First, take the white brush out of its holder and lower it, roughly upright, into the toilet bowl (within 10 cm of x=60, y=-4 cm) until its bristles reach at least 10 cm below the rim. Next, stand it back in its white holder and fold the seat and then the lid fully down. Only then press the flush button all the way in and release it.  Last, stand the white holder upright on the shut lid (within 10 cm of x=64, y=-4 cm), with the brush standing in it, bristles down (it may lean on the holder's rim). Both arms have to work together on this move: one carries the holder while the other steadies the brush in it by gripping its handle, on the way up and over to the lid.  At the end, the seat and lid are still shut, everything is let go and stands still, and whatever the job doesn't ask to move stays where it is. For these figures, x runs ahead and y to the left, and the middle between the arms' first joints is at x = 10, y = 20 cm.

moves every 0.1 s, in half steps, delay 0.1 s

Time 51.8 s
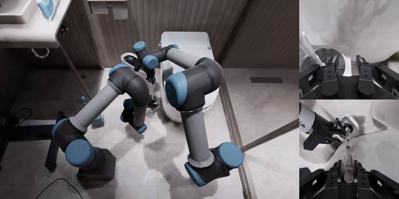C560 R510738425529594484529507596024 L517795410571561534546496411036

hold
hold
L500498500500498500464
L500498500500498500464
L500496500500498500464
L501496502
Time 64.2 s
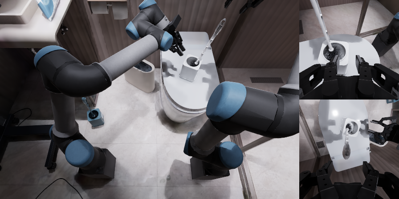C560 R591601415484595527405478521060 L547659414564569467460494409034

hold
hold
hold
hold
hold
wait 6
done
